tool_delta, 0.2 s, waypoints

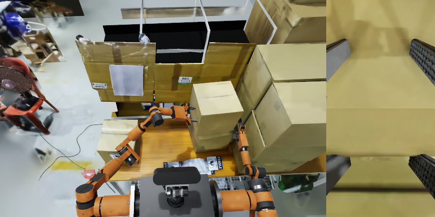R 470 1119 666, 2 1 100, 0 -100 1, 73. L 197 1075 694, 80 54 25, -13 -25 96, 73. Camera 1503, -1 82 57, 100 1 0

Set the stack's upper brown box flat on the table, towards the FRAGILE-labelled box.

R527504504500509500500 L509508483500503499499
